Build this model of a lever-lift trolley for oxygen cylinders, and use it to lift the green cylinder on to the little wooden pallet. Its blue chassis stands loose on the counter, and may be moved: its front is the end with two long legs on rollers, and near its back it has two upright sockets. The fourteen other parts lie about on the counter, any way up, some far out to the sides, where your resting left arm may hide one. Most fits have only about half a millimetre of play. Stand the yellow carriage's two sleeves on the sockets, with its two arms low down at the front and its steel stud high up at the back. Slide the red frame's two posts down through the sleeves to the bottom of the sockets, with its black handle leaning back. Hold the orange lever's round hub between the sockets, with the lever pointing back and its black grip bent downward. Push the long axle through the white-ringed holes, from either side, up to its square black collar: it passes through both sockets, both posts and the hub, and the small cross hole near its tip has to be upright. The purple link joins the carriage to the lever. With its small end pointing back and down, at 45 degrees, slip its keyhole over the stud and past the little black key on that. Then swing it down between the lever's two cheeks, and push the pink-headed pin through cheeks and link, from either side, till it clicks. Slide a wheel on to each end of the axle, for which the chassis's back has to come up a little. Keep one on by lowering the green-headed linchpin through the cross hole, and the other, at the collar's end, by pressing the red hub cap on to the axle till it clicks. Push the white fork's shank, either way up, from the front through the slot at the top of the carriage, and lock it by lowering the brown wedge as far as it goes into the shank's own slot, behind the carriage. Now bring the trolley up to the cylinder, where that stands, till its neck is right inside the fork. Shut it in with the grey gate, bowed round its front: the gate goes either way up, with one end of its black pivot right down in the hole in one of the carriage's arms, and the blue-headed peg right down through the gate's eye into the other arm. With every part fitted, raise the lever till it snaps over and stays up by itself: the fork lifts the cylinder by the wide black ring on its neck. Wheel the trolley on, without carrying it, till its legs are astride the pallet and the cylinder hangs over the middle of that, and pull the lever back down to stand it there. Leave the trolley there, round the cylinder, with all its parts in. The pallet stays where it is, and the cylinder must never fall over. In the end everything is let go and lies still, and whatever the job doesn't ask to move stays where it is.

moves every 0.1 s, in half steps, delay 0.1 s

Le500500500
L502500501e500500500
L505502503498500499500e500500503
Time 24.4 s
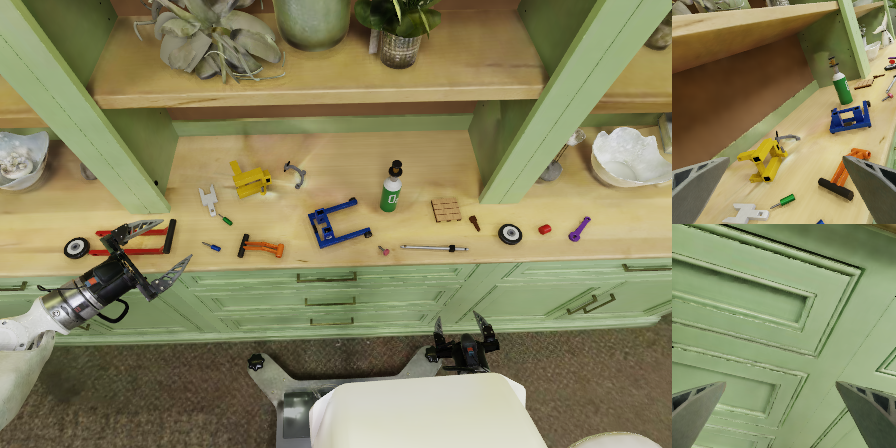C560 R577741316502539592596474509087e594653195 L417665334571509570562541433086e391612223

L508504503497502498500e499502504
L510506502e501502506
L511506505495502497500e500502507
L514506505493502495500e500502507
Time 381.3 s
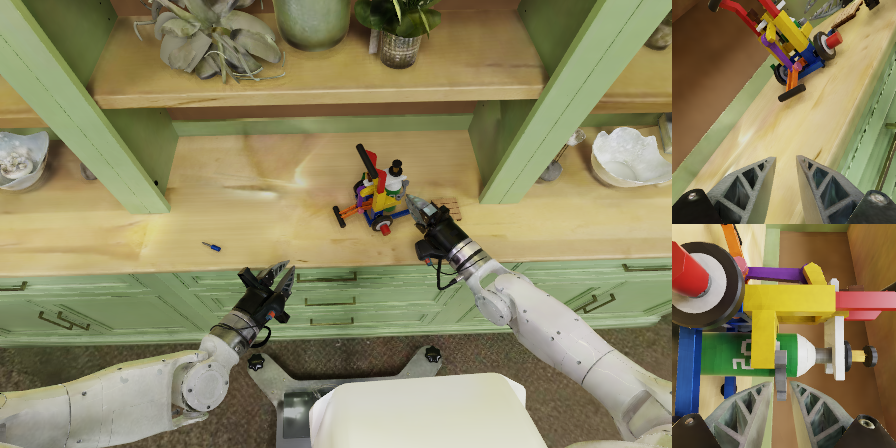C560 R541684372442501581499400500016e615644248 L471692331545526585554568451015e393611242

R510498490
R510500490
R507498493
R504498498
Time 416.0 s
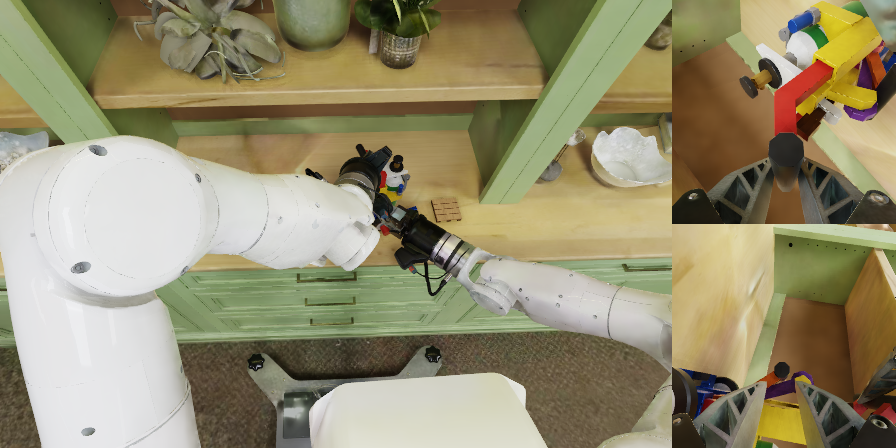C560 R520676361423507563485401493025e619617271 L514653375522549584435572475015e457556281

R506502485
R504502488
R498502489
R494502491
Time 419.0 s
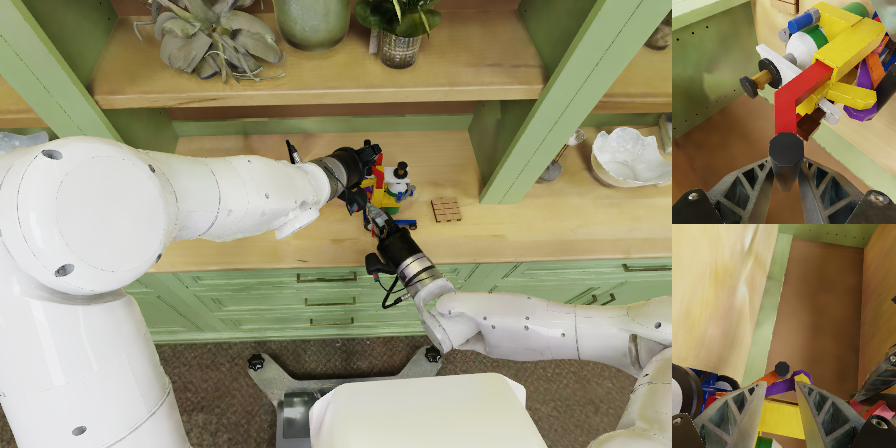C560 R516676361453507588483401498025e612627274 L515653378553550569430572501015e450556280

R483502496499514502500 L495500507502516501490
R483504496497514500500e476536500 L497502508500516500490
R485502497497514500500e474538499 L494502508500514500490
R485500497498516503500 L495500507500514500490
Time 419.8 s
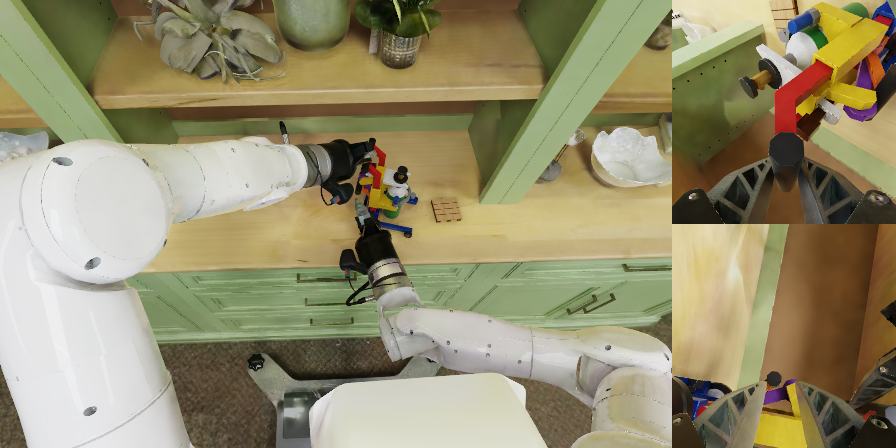C560 R510675363475506597483401502025e600649266 L517653379569549553434572519015e448561283

R496512502496518502500 L494500508502514501490
R496508502498518503500 L494500508502516501490
R494508501498516503500 L496500509502516501490
R497508500496516502500 L501500506502514501490
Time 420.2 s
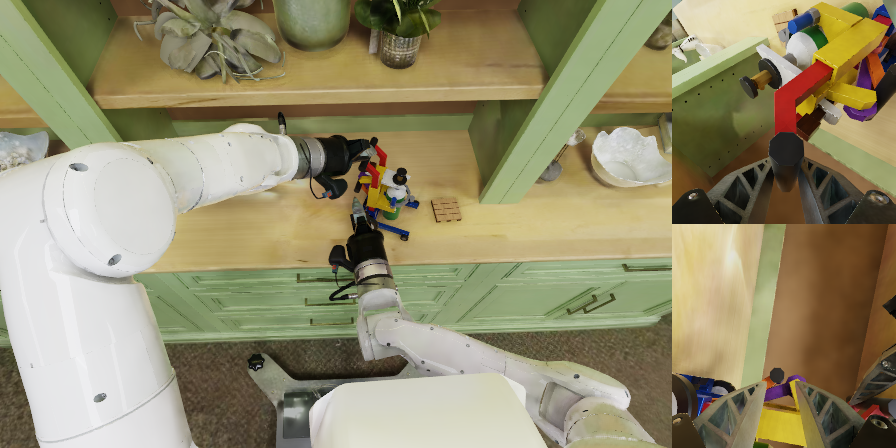C560 R510676363486506599484401504025e591659257 L517653379574549546436572526015e447564285

R501506498497514500500e451532461 L506500502502512501490
R520506489499508502500 L521500495502508501490
R538508480 L534500487
R539502479500498500500 L541502480500500500490
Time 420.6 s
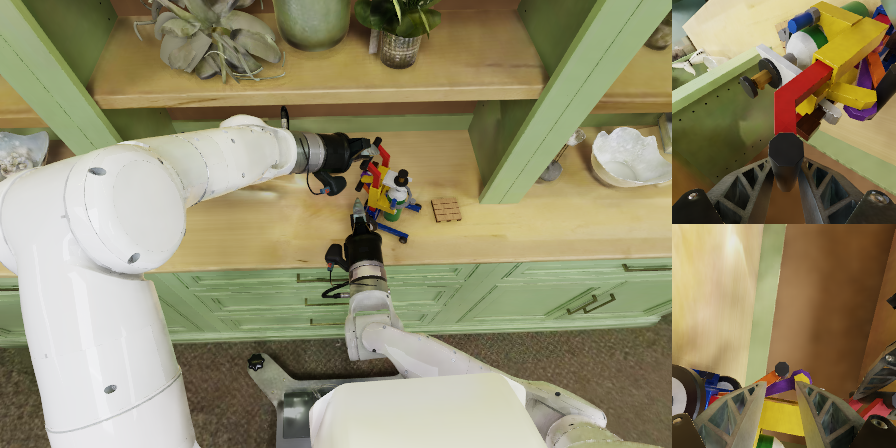C560 R514677362494507600485401506025e586665249 L520653379576549542437572530015e449566286

R532498478500496500500e522504440 L540502477500498500490
R519498484500490500500e519506435 L524502483499492502490
R516506487496486502500 L508502489499488502490
R513500492499484502500 L501500491500486500490
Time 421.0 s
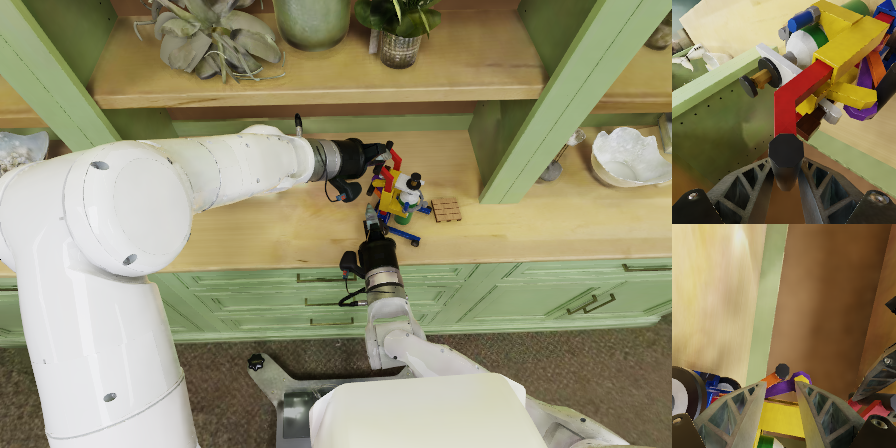C560 R518677359488508599484401506025e591664241 L524653377574549546436572527015e451563285

R508496491502484501500e529490469 L499502492500486500490
R506498492500484500500e524490468 L499502492499486502490
R510500492500486500500 L500502493499486502490
R509496494503484500500 L501500491500486500490
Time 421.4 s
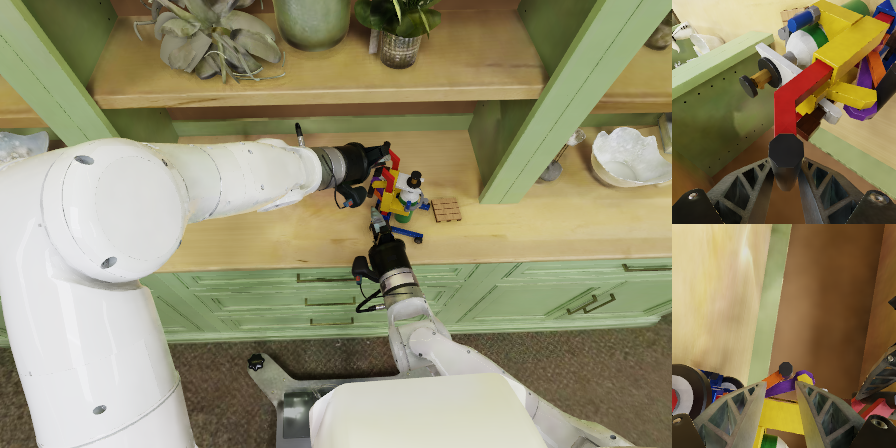C560 R520677358475508597484401504025e598661236 L524652376568549555433572519015e451560283

R507498493500484500500 L502502490500486500490
R509498494500484500500 L502502490497486500490
R507494493500482500500 L504502491497486500490
R509498494501484498500 L505502489500486500490
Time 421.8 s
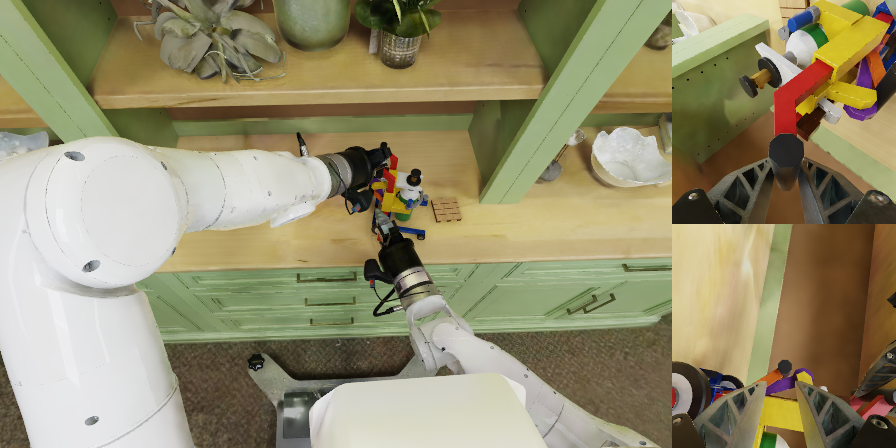C560 R522677357464508593484401502025e605657235 L523653376561549563431572510015e452557281

R506496495503484500500 L505502489500486500490
R506500495500484500500 L504502491499486502490
R511502495498484499500 L504502491497486500490
R509500497500484500500 L504502491498486499490
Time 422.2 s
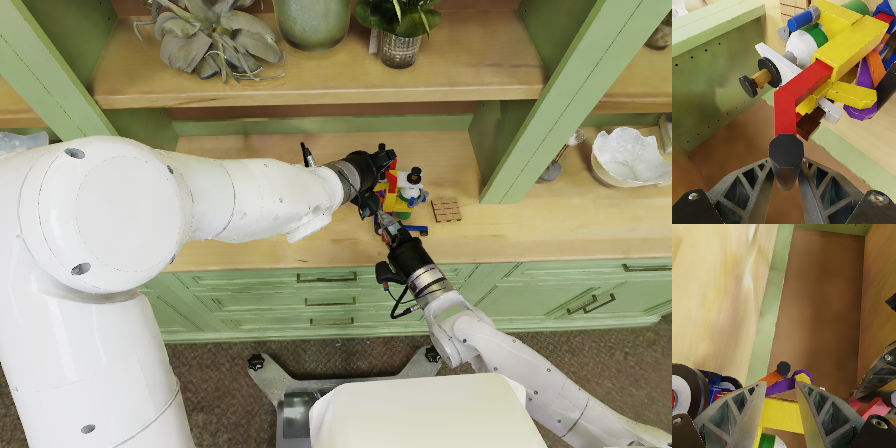C560 R523676356454507589484401500025e611652235 L523652375554549569430572503015e453556281

R509500497501484498500 L505502489500486500490
R509500497501484498500 L505502489500486500490
R511498498500484500500 L505502489497486500490
R507500500500490500500 L506502492497492500490
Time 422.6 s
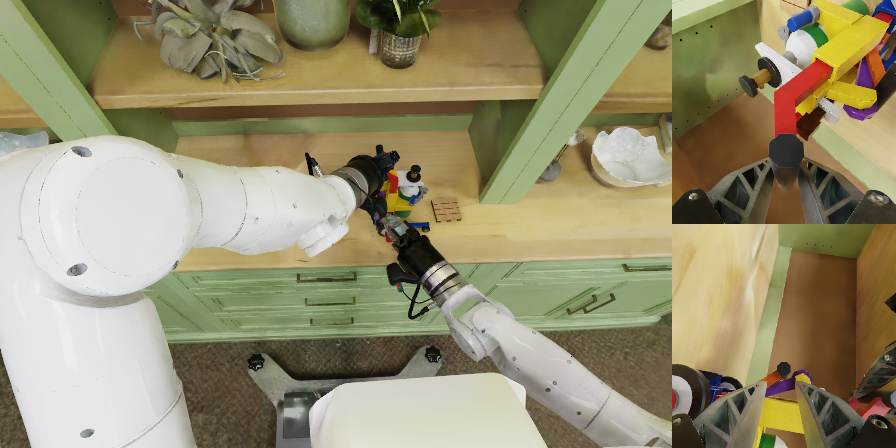C560 R525677355443508582484401498025e615647235 L522653374544549575431572494015e455555280

L507502493
R497498498 L506502495
R495498497 L506502495
R495498497 L506502495
R495498497 L505502493
R495498497 L503502495
R495498497 L502502497
R497498498 L502502497
L502502497
L502502497
L502502497
L502502497
L502502497
L502502497
L502502497
R509502501500502500500 L514502500500502500490
R520502502500506500500 L525502503500506500490
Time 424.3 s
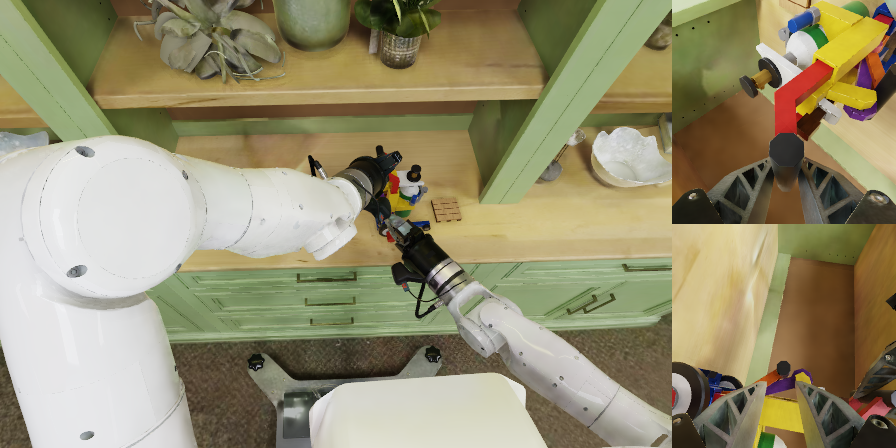C560 R526676355442507581484401497025e617646236 L523652374543550575430571493015e456555280

R534502504500508500500 L537502504500506500490
R537500504 L540502506500506500490
R541500504 L543502505
R543502505501504498500 L541502504
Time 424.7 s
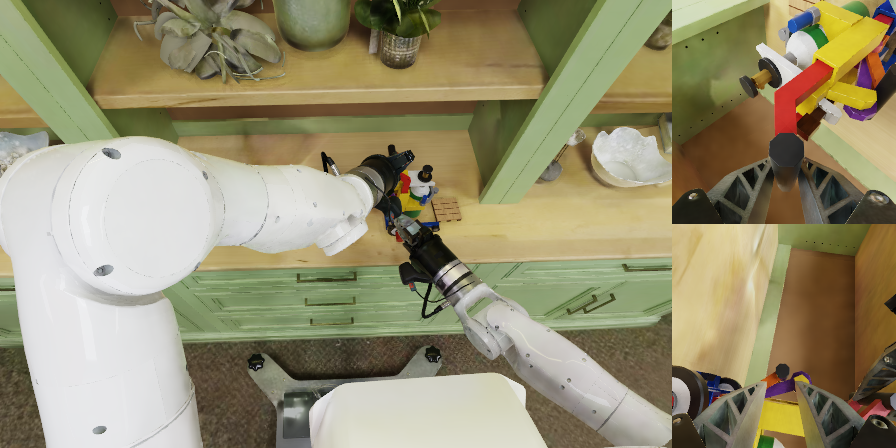C560 R531676356444507583485401498025e618644234 L530652374546550574430571496015e459556281

R545504505 L542502503
R545504505498500499500 L542502503
R531504505 L525502503
R528502505 L520502502500498500490
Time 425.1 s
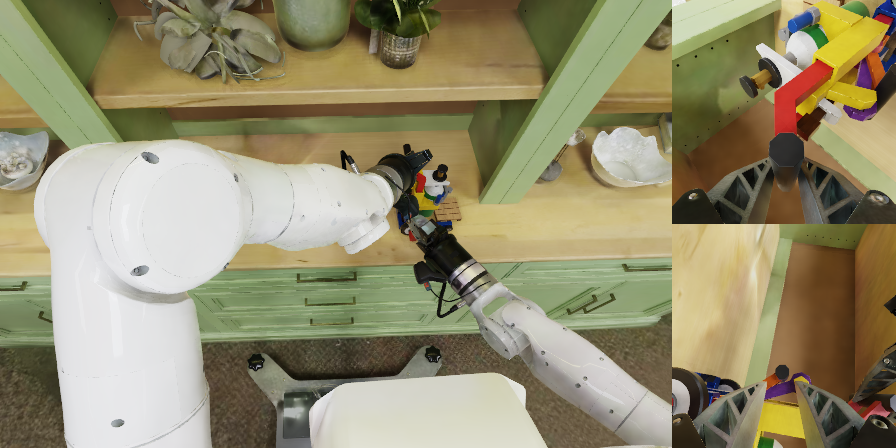C560 R539676356445507583484401498025e621640233 L537652375547550573430571496015e464558283

R526502501500498500500 L520502502
R530504502 L526502501500496500490
R522504503 L516502501
R518504503500498500500 L513502502
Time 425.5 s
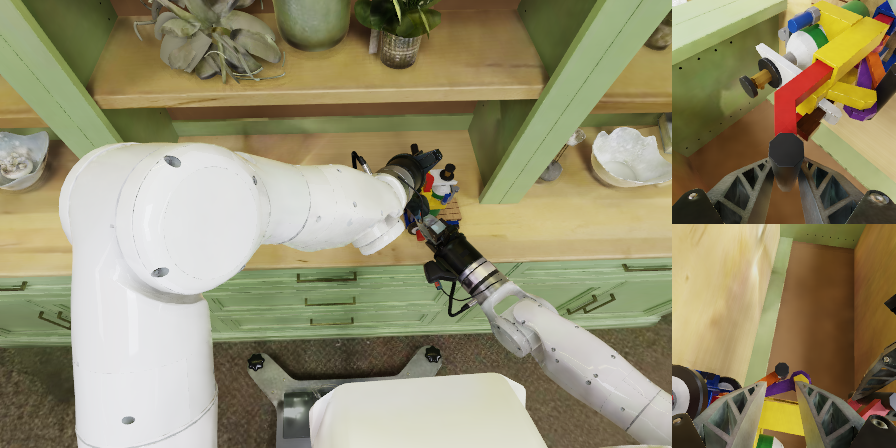C560 R543676357444507582484401498025e623637233 L541652375545550574430571495015e467558283

R518502503 L512502501
R521502505500500497500 L513502502500496500490
R518502503500498497500 L513502502
R518502503 L513502502
